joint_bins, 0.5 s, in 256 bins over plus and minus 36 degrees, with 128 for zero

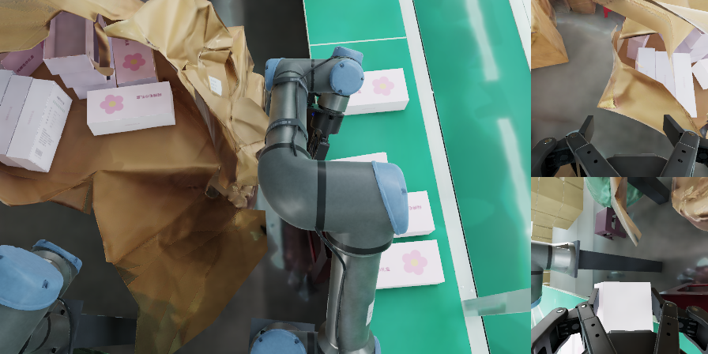R joints -87 -130 -80 -113 105 265, 468 -346 63, -78 22 -58, 61 10 -79, 65. L joints -24 -66 -102 -88 65 61, 372 540 426, 48 3 -87, 3 -100 -2, 87. Camera 55 -333 1228, 31 9 -95, 10 -99 -6

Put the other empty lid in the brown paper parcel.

128 133 134 117 128 128 70 128 128 128 128 128 128 254
